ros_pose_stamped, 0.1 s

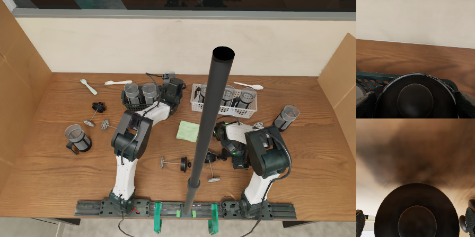R 221 -281 38, -10 -64 -76, 99 -15 0, 91. L 545 93 152, 88 14 -45, 14 -99 -2, 71. Camera -153 43 979, 53 0 -85, 2 -100 1
right_pose: {position: {x: 0.2208, y: -0.2815, z: 0.0379}, orientation: {x: 0.710, y: 0.613, z: -0.264, w: 0.224}}
right_gripper: {position: 0.0909}
left_pose: {position: {x: 0.5451, y: 0.0929, z: 0.1516}, orientation: {x: -0.850, y: -0.058, z: -0.522, w: 0.045}}
left_gripper: {position: 0.0712}

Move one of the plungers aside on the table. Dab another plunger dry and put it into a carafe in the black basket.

right_pose: {position: {x: 0.2210, y: -0.2815, z: 0.0380}, orientation: {x: 0.710, y: 0.613, z: -0.264, w: 0.224}}
right_gripper: {position: 0.0511}
left_pose: {position: {x: 0.5450, y: 0.0930, z: 0.1515}, orientation: {x: -0.850, y: -0.058, z: -0.522, w: 0.045}}
left_gripper: {position: 0.0859}
